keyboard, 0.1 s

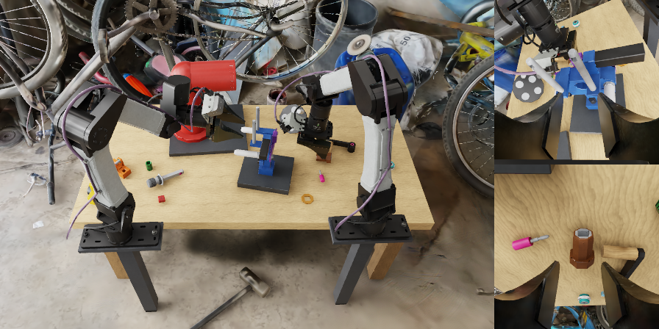R 244 946 892, -4 100 -1, 19 1 98, 50. L -17 784 821, 99 13 -5, -9 34 -94, 41. Camera 1402, 0 75 66, 100 0 0

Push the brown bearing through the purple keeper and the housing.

R> d1 f6 s2 x6
